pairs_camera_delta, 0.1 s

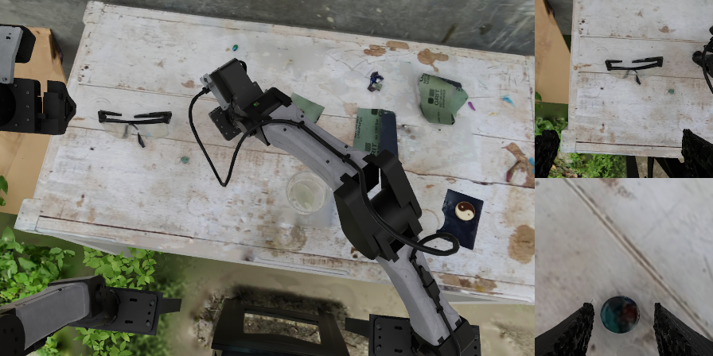R -88 -141 869, -35 -14 93, 77 -61 20, 47. L -328 -103 556, 3 -16 99, 100 9 -2, 94. Camera 806, 1 -30 -95

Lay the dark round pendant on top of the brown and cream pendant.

R: position x=+0 y=+4 z=+6 rotation rx=-0.9 ry=-0.2 rz=-0.6 grip=+1 | L: position x=+0 y=+0 z=+0 rotation rx=+0.0 ry=+0.0 rz=+0.1
